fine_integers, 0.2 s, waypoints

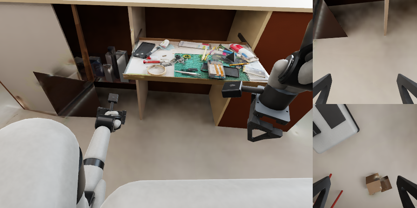R 310 -209 85, 0 1 -100, 88 -48 0, 89. L 598 273 -195, 75 13 -65, -1 -98 -21, 89. Base. Camera 63 60 419, 70 -2 -71, -2 -100 1
31027,-20924,8465,-26996,-15926,-58,8932,59772,27271,-19539,-26899,1481,-12200,8900,0,0,0

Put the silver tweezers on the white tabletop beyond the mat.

31026,-20905,8463,-26974,-15932,-68,8932,59772,27270,-19541,-26877,1495,-12212,8900,994,195,40
